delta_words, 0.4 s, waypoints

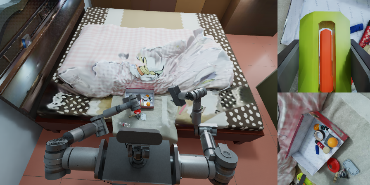R 270 991 639, -23 82 53, 45 57 -68, 80. L -43 1122 670, -5 89 45, 96 -8 27, 34. Camera 1263, 2 83 56, 100 -2 0

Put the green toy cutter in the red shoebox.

R left 1 down 2 near 1 tipaway 0 open 1 L right 23 down 56 away 59 tipnear 1 cw 9 tipleft 1 close 11
